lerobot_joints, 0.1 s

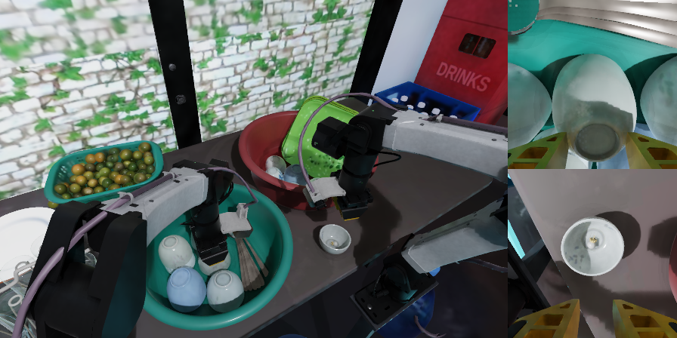R joints 15 69 59 -80 0 -57, 171 -264 150, 0 0 -100, 95 -30 0, 21. L joints -46 117 91 -65 0 50, 270 38 71, 0 1 -100, -100 9 0, 38. Camera -87 117 651, 65 -36 -67, -48 -88 0
{"right_j1.pos": 15.0, "right_j2.pos": 69.1, "right_j3.pos": 58.9, "right_j4.pos": -80.2, "right_j5.pos": 0.3, "right_j6.pos": -57.2, "right_grip.pos": 22, "left_j1.pos": -45.5, "left_j2.pos": 116.6, "left_j3.pos": 90.7, "left_j4.pos": -64.8, "left_j5.pos": 0.2, "left_j6.pos": 49.7, "left_grip.pos": 40}

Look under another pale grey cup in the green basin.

{"right_j1.pos": 15.0, "right_j2.pos": 69.1, "right_j3.pos": 58.9, "right_j4.pos": -80.2, "right_j5.pos": 0.3, "right_j6.pos": -57.2, "right_grip.pos": 22, "left_j1.pos": -45.5, "left_j2.pos": 115.4, "left_j3.pos": 100.3, "left_j4.pos": -72.7, "left_j5.pos": 0.3, "left_j6.pos": 49.7, "left_grip.pos": 0}
